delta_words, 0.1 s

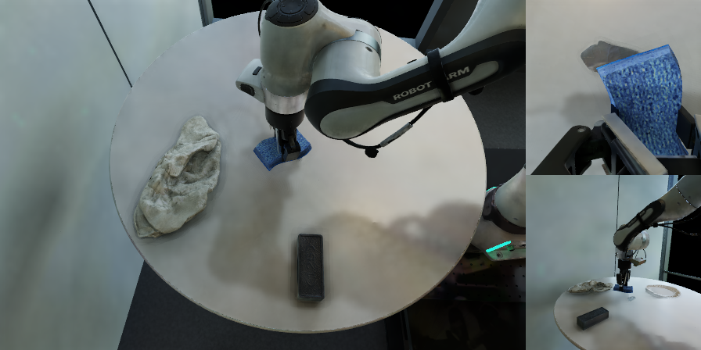R 42 649 401, 1 100 0, 25 -1 -97, 53. Camera 717, 0 89 45, 100 0 0

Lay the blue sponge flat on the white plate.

R right 30 up 5 away 66 ccw 8 tipleft 1 close 40
